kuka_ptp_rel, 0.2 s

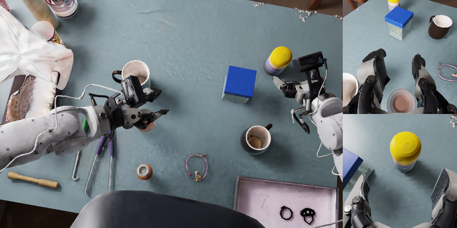R joints -43 -36 34 -78 -28 -8 19, 583 -286 121, 73 39 -56, 46 -89 -1, 100. L joints 32 -32 -1 -107 33 -2 8, 414 61 187, 50 -81 -31, -85 -53 1, 38. Camera 189 -6 1039, 23 4 -97, 17 -99 0

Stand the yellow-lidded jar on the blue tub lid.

R: PTP_REL {A1 -0.15, A2 -0.35, A3 -0.11, A4 2.24, A5 -0.66, A6 -2.58, A7 -2.47}
R: GRIP(99.8)
L: GRIP(37.8)
